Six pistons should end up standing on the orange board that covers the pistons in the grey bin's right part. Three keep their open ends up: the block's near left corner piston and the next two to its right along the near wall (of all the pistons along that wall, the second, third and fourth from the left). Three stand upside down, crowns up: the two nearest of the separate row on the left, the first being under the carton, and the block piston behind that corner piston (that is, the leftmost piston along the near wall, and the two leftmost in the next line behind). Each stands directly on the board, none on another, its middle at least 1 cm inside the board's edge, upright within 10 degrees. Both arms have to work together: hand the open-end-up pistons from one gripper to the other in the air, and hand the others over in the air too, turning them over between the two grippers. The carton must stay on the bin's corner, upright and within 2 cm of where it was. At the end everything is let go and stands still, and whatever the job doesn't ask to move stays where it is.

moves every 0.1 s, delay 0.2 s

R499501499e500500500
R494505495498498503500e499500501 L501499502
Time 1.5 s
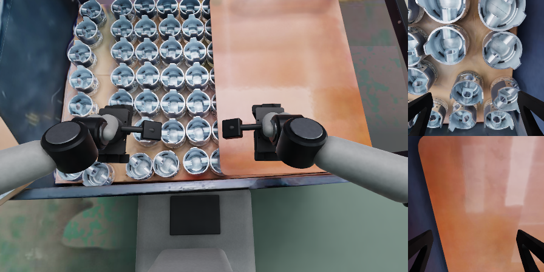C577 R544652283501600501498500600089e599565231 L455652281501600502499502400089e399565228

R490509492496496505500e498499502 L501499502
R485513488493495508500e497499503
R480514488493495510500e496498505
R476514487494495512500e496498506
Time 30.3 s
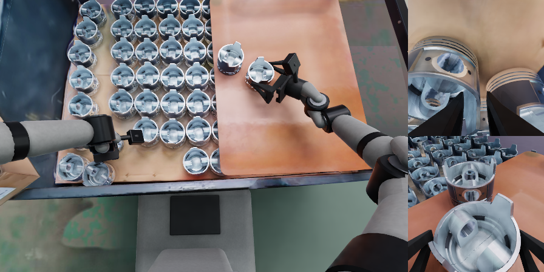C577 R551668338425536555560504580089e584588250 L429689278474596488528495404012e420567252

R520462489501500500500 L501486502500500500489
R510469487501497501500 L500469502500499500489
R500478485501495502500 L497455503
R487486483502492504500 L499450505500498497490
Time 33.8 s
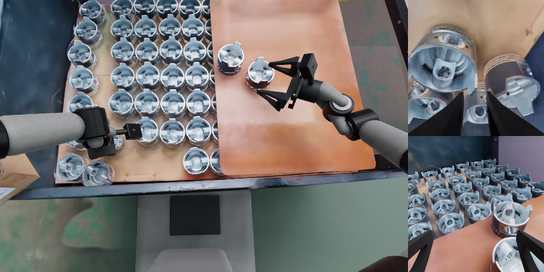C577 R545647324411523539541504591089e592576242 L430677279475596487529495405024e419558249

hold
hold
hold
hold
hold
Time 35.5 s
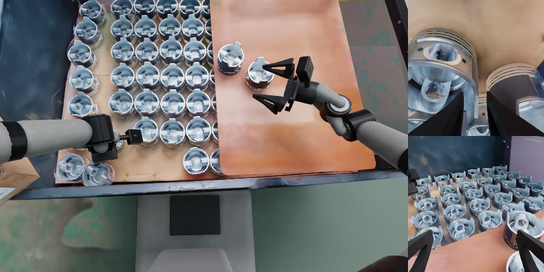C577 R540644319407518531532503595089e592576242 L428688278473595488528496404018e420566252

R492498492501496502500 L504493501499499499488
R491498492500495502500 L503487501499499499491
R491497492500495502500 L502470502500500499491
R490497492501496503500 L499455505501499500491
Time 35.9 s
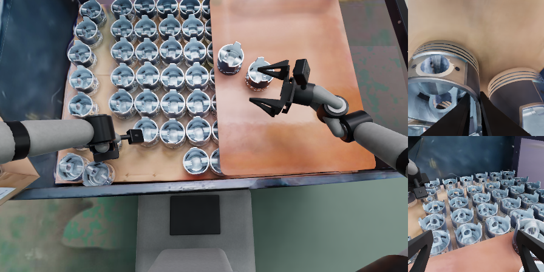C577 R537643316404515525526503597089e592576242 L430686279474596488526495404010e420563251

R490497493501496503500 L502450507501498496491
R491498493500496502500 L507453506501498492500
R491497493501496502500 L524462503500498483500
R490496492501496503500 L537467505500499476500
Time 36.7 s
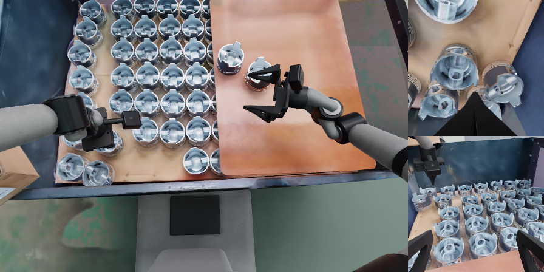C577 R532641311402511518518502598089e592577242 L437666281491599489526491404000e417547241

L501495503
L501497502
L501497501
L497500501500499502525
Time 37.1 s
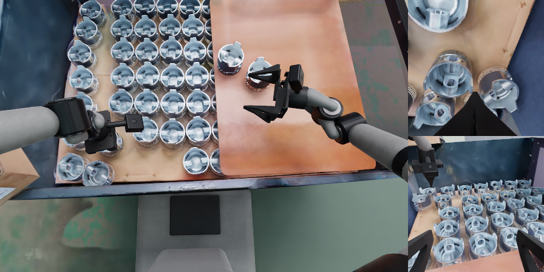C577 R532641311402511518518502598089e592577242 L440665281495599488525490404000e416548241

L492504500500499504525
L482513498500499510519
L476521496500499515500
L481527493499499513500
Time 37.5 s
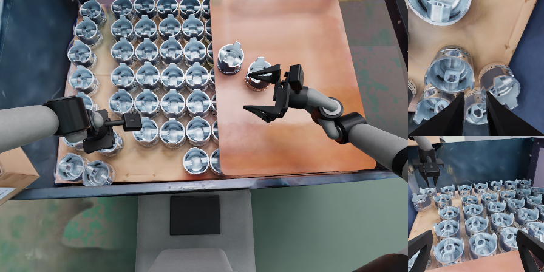C577 R532641311402511518518502598089e592577242 L436666282489599489528492404024e417549243

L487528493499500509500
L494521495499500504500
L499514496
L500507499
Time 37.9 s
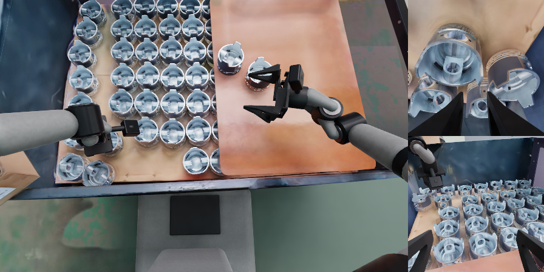C577 R532641311402511518518502598089e592577242 L429676280476596487529495405024e419556248

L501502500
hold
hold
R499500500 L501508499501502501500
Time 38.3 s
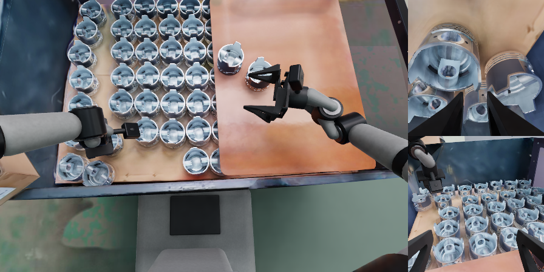C577 R532641311402511518518502598089e592577242 L429677280476596487529495405024e419558249

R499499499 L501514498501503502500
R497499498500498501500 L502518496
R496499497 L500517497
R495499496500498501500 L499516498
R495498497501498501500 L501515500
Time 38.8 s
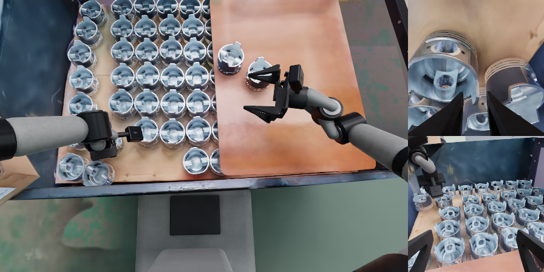C577 R532641311402511516517503599089e592577242 L429683278474596488528495404024e420562251

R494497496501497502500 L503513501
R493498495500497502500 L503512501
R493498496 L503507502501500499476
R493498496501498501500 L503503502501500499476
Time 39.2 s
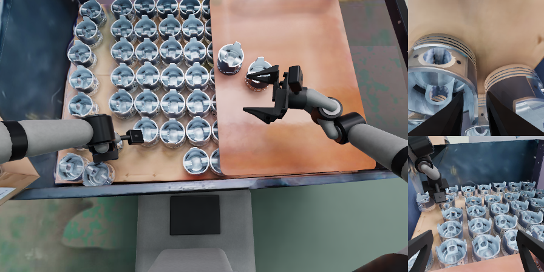C577 R531640310401510514514502599089e592577242 L429688278473595487528495404024e420566252

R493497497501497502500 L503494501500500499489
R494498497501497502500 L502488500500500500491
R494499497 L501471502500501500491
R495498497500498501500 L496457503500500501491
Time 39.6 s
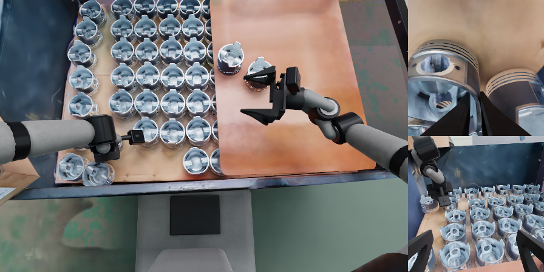C577 R529639308401508511511502599089e592577242 L431687279474596489527496404010e420564251

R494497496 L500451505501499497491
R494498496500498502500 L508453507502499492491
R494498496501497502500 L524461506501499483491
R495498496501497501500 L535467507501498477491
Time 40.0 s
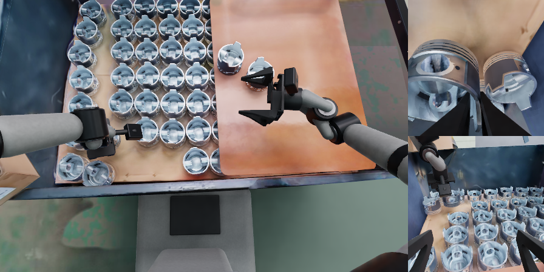C577 R527639307401506509510502600089e592578242 L433670280479597489526495404010e418553246

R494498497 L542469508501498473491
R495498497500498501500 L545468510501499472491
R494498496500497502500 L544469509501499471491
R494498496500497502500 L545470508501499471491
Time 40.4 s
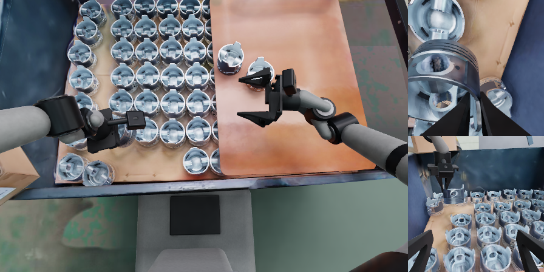C577 R526638306400505507507501600089e592578242 L450659282516598489524486404010e414546236

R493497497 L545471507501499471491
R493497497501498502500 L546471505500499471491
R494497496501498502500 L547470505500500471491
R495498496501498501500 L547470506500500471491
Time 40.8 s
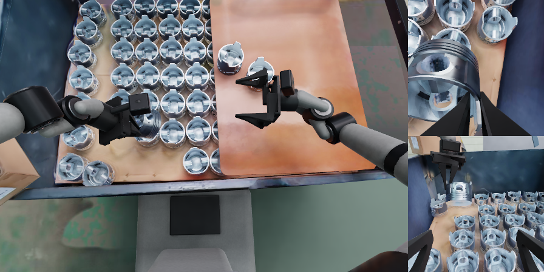C577 R524637305400504504504501600089e592578243 L471646286558581492517478404010e409548232

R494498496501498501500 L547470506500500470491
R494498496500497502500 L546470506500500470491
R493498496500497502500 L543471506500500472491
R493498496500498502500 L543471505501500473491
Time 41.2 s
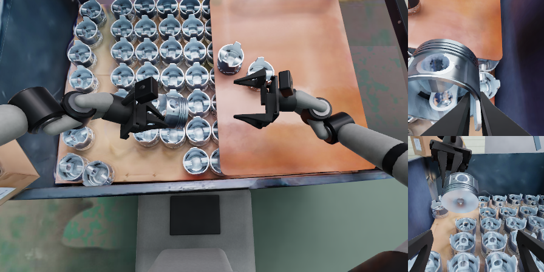C577 R523637303400503501501500600089e591579243 L489635289586551493508474404010e407555234

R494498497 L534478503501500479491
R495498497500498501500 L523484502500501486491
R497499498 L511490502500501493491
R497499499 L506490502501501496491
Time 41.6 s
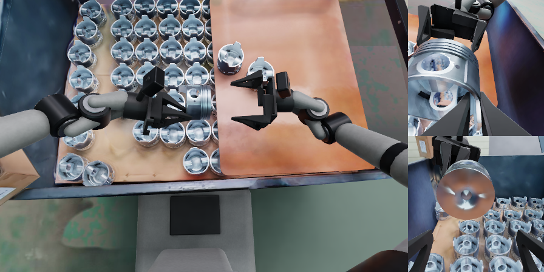C577 R522637303400502500500500600089e591579243 L500629290595530494503472404010e406561237

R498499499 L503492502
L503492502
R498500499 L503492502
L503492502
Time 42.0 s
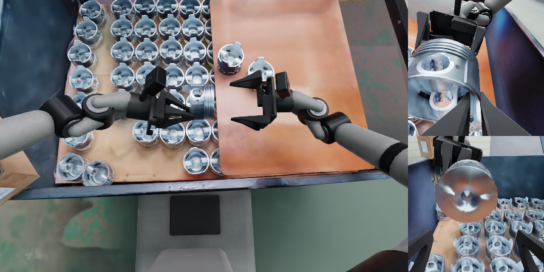C577 R521636302400501499499500600089e591579243 L500629291596529494502472404010e407562238

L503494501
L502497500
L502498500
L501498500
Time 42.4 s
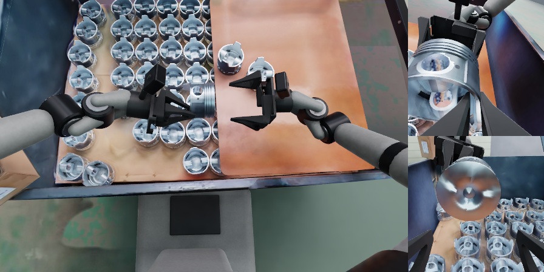C577 R521636302400501498498500600089e591579243 L501627291596528494502473404010e407562238

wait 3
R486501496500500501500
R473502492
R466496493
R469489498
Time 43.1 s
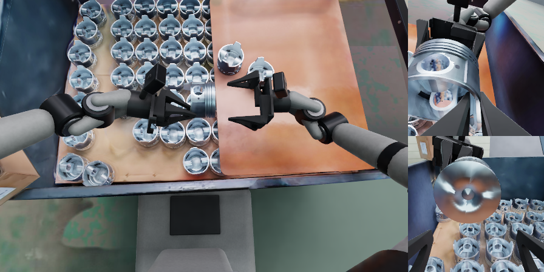C577 R514637300400500498498501600089e590579244 L501627291596527494502473404010e407562238

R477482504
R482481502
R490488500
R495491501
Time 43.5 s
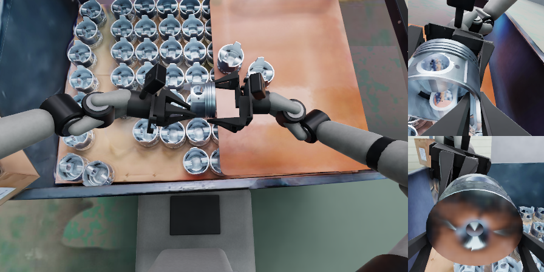C577 R505631300400499498498500600089e589577246 L501627291596527494502473404010e407562238

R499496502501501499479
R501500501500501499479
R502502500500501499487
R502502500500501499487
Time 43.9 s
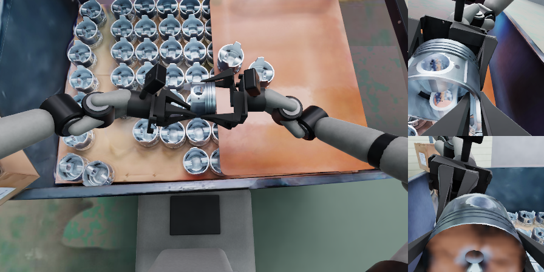C577 R503628300400498498498499600082e589575246 L501627291596527494501473404010e407562238

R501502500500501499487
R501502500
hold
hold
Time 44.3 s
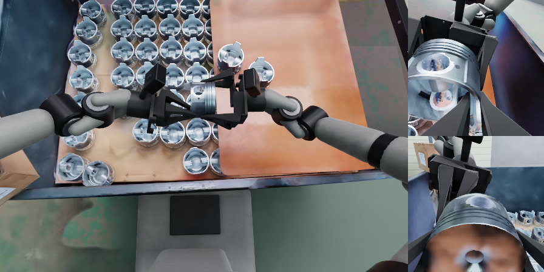C577 R503628300400499499499499600082e589575246 L501627291596527494501473404010e407562238

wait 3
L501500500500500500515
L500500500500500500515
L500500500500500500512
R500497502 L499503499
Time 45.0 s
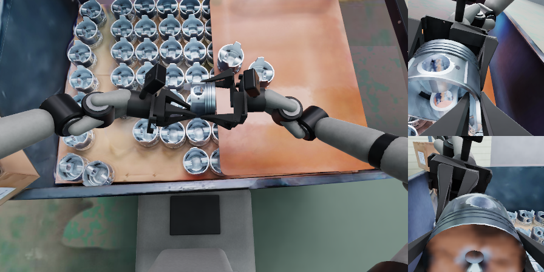C577 R503629299400500499499500600082e589575246 L501626291596527494501474404022e407562238

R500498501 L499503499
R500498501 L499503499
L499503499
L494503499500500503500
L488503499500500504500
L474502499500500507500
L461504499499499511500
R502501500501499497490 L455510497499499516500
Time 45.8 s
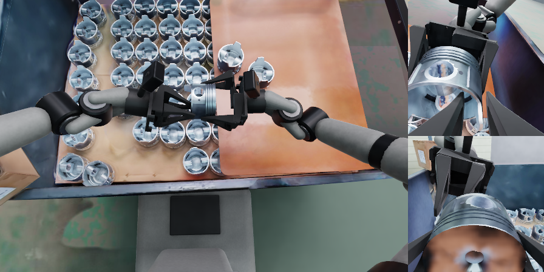C577 R503630299400500499499500600082e589575246 L498625292595530494502475403023e406559236

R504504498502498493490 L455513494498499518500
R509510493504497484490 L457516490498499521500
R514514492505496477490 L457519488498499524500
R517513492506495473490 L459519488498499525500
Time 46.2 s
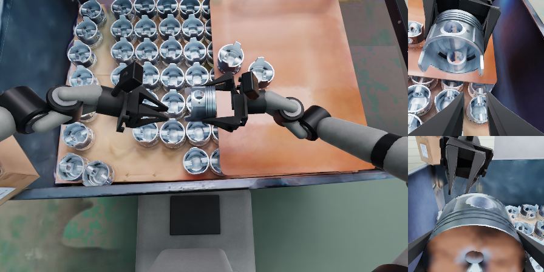C577 R505633297401511496495499600082e589570245 L481630289585552494509474404023e405551228

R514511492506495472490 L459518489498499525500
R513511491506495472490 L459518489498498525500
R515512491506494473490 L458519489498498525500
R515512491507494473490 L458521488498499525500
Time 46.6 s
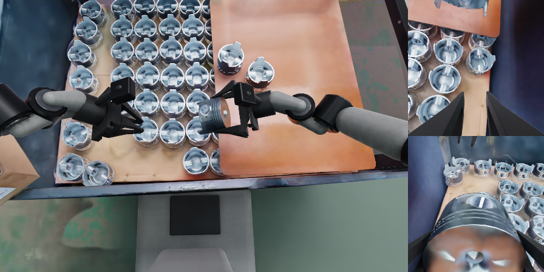C577 R514642292417555490486497599082e587556241 L463638283558581490519475405023e406544223

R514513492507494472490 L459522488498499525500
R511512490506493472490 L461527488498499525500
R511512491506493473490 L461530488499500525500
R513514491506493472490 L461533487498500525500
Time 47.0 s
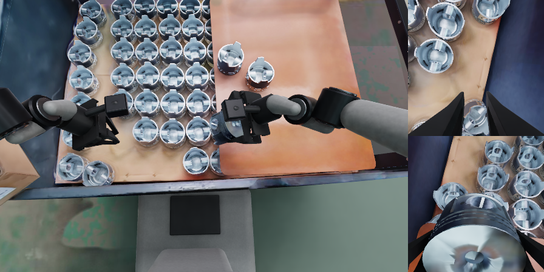C577 R521648288443581490478497597082e583547240 L448646279531594488528479406023e408542223

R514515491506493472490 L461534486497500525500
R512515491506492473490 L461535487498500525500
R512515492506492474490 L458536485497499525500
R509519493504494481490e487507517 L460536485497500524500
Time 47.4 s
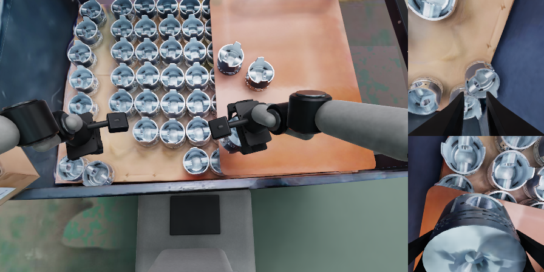C577 R528655284480598493469501595082e576541243 L433658274497599486534488407023e411545231

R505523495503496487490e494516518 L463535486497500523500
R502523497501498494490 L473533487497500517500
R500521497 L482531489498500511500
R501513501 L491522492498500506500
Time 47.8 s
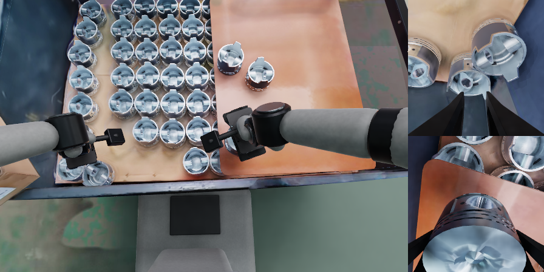C577 R531664281500600496464504593082e571543249 L418673270466592483536496407023e414554242

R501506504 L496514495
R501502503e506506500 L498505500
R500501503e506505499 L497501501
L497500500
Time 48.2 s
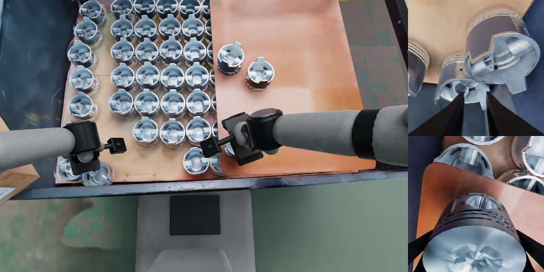C577 R530667282501600496463503593082e571546251 L417677268463591481536495407023e415560245

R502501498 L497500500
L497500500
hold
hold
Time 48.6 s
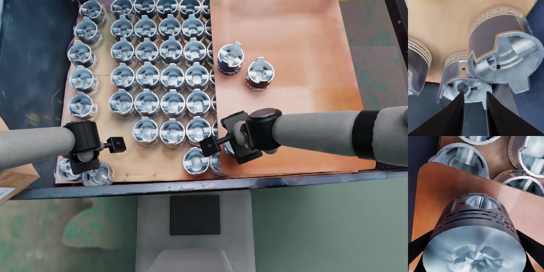C577 R530667282500600496463504593082e572547251 L417677268463591481537496407023e415560245

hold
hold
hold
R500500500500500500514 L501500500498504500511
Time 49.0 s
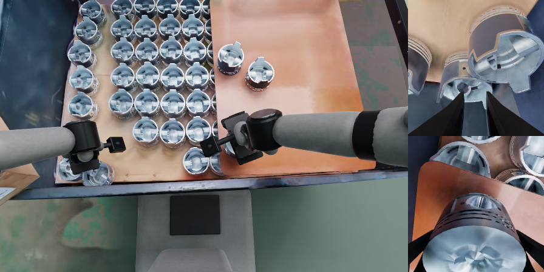C577 R531667282501600497463503593082e572547251 L416677268463591481537496407023e415560246

R500500500500500500509 L503500500497508499511
R500500500500500500507 L506499500492516498506
L510497502488522497500
R501496501 L513496504486526497500
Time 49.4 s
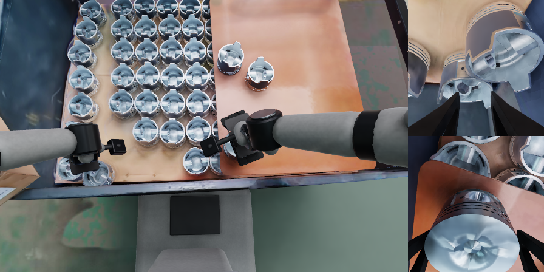C577 R531667282501600497463503593088e572547250 L417678267461590480522487403032e418558247

R502492501e508499493 L513496506487527497500e511490504
R505482503e511492487 L510496504487526498500e506493501
R508476504 L510497499486524498500
R510472505 L506497498490518499500
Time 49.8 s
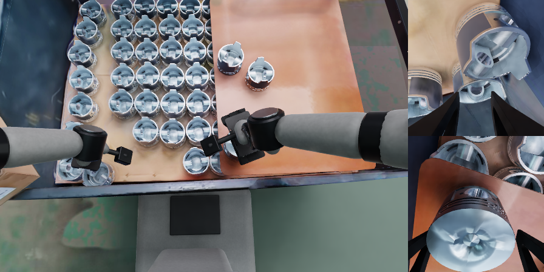C577 R532662283501600497464503593088e574544247 L421677270457588479484470406032e423554249

R508471504 L505497500493512499500
R506479503 L501498500496506500500e490502494
R504487502 L499499498e484506492
R501494499 L499500494
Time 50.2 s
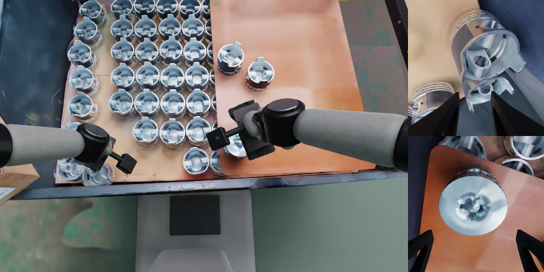C577 R535652285501600498464503593088e576540242 L423676271454586480469463412032e424553250

R499499498 L497500493
L498499497
R499501498 L499499497
R499501498 L499499498
